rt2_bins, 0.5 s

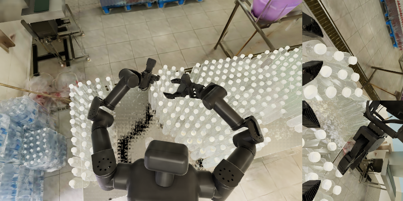R 572 -9 270, 37 79 -49, 91 -42 0, 105. L 674 83 253, 67 -22 -70, -31 -95 0, 50. Camera -15 53 1196, 46 3 -89, 9 -100 1

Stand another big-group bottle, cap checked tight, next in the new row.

0 128 128 128 128 128 128 1 146 123 103 128 128 128 222
